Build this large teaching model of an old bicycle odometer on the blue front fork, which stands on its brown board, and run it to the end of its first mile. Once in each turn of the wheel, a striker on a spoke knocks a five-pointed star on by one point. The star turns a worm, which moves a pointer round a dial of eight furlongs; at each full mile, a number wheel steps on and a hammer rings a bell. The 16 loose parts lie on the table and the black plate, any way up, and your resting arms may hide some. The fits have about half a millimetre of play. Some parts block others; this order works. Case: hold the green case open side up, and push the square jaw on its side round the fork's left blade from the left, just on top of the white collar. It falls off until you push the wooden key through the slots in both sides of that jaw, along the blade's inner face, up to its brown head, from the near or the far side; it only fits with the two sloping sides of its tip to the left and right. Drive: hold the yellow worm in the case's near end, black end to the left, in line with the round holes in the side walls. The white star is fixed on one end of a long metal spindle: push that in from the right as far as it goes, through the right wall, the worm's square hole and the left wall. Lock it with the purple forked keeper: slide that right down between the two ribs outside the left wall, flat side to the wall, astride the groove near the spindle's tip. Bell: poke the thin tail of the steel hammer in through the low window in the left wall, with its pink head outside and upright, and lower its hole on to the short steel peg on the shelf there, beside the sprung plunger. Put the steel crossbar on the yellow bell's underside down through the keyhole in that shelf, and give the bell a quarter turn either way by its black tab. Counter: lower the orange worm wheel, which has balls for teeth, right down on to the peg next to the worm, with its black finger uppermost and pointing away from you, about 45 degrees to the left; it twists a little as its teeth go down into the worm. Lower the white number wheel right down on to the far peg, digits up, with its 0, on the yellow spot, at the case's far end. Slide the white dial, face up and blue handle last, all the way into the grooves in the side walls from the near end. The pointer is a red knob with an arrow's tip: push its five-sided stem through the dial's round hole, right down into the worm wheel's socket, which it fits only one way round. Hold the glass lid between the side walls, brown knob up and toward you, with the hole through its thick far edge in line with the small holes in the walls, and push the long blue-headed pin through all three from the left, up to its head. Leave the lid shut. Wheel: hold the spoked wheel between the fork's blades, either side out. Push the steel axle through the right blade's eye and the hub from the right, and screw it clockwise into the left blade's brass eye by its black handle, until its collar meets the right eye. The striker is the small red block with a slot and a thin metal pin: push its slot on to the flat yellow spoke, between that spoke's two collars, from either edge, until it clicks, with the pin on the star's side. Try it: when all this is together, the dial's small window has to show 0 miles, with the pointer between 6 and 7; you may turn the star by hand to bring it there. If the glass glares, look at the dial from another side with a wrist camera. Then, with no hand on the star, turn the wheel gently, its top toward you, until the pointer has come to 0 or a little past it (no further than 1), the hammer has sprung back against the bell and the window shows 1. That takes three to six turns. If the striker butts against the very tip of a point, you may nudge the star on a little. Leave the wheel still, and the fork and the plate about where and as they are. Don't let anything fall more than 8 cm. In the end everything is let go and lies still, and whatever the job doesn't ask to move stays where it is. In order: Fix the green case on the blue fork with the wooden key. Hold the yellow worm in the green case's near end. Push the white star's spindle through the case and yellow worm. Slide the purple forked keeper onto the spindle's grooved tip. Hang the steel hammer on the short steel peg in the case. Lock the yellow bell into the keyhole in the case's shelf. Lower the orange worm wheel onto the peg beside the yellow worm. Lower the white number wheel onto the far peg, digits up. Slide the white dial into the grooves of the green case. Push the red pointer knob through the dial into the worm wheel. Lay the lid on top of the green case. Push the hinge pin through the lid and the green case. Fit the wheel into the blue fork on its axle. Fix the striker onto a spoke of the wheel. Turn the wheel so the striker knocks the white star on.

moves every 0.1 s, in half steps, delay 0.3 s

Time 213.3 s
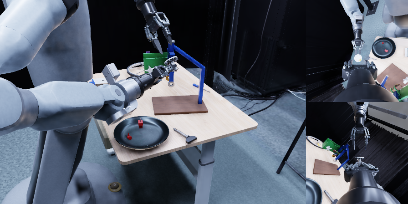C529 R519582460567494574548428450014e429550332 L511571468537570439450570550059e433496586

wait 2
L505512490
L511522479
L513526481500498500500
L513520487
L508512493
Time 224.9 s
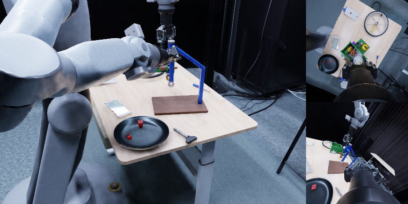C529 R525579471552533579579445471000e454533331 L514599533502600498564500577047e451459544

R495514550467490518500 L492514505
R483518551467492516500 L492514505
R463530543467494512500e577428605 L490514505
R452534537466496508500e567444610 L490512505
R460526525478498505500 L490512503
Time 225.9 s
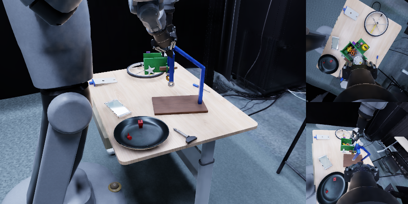C529 R517587491531578555593464497000e506480375 L514599533502600498564500577047e451459544

R453530521478498499500 L490514505
R471520514488498501500e489468583 L490512505
R477516510488498501500e481466571 L490512503
R480514505486500501500 L490514503
R479514511490498501500 L490514505
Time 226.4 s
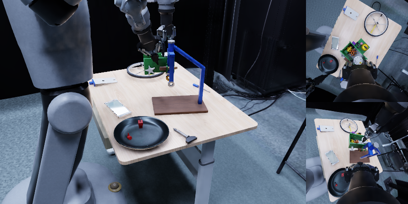C529 R505596495530588538594466505000e511470406 L514599533502600498564500577047e451459544

R481514509492500501500e491492551 L490512505
R482512505492500501500e489492545 L490512503
R488506507494498498500 L490514503
R490506505494500500500 L490514505
R488506503 L490512505
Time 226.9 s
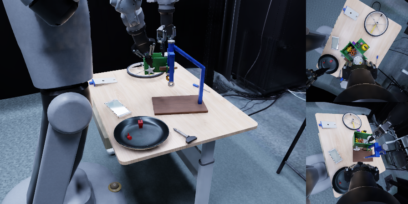C529 R499600497529591529594468508000e508466420 L514599533502600498564500577047e451459544

R490506505496500500500 L490512503
R488508503494498500500 L490512503
R490506503 L490512505
R494504500 L490514505
R496502500 L490514503
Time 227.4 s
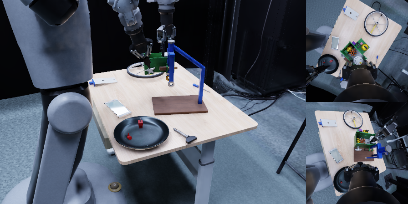C529 R497601498529592525594468509000e506465426 L514599533502600498564500577047e451459544

R496502500 L490512503
R496502498 L490512505
R496502498 L490512505
R496502498 L490512503
R496502498 L490512503
R496502498 L490512505
L490512505
L490512503
L490512503
L490506505
L490500505
L488500507
L488500505
L490500503
L492500501
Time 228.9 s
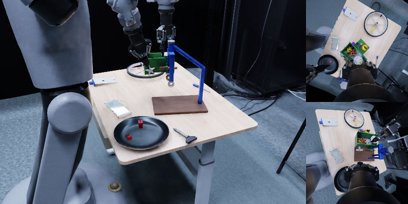C529 R496602498529593524594468510000e506465428 L514599534502600499564500577047e451459544

L494502500
L494502500
L494502500
L496502500
L496502500
L496502500
L496502500
L496502500
L496502500
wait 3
L500500498498498498490
L502498498498498494490
L502498496497500492490
L502498496498500494490
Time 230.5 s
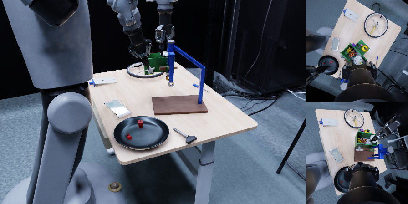C529 R496602498529593524594468510000e506465428 L512599534501600499564500577047e450458545

hold
hold
hold
L502498500
hold
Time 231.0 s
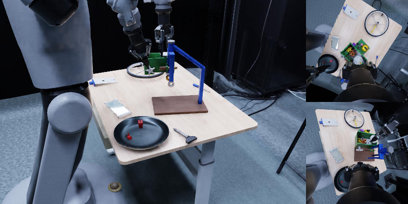C529 R496602498529593524594468510000e506465428 L513599534505600497563499578047e448458547

hold
L504502500
L504506500500500498490
L504510500
L500514498
L498514498
L500514500
L500512500
L500512500
L500512500e505512512
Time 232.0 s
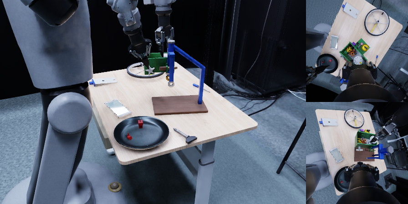C529 R496602498529593524594468510000e506465428 L513601534507600497563498578047e449459547

L500514500e505512514
L500512500
L500512500
L500512500
L500512500
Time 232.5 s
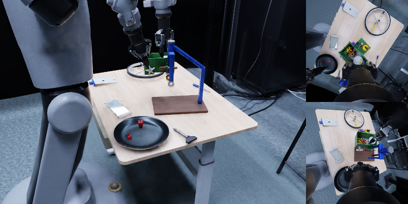C529 R496602498529593524594468510000e506465428 L513603533507600497563498578047e450461549

L502514500
L502514500
L500500500
L500500500
L500500500
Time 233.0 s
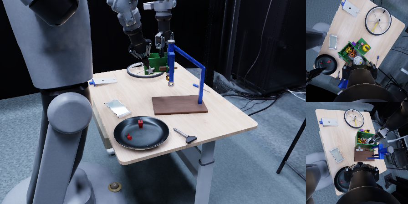C529 R496602498529593524594468510000e506465428 L513606533507600497563498578047e451462549

hold
L500502500
L500506500
L498508502
L498510502
L500500500
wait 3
L500502502
L498504502
L498504502500512500490
L500502502500526500490
L498502502500502502490
L500506502500476502490
L500510502500470502490e503508508
L498508502500468500490
L498504502500494500490
